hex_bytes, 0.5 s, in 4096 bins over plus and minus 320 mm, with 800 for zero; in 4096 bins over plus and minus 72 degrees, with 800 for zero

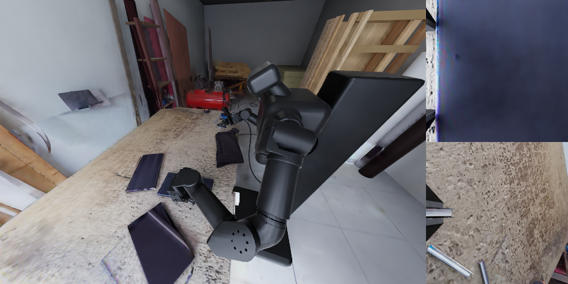R 67 603 1039, -63 61 48, 61 1 79, 13. L -156 686 318, 1 100 8, 99 0 -15, 87. Camera 700, 0 62 78, 100 0 0

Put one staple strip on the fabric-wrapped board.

6086496B591780672BFFF80080080080080080030C
